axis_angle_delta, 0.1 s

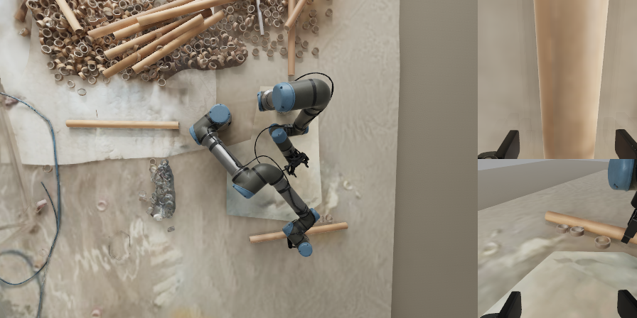R -450 -164 177, -84 -37 -40, -40 91 0, 88. L -883 -102 13, -11 -19 -97, 99 -14 -9, 88. Camera -193 258 1477, -6 -6 -100, -25 -96 7

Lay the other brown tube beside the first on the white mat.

right gripper: 8.7
left position: 0.0 0.1 -0.1; rotation: -0.19 -0.66 -0.73 0.1; gripper: 8.4
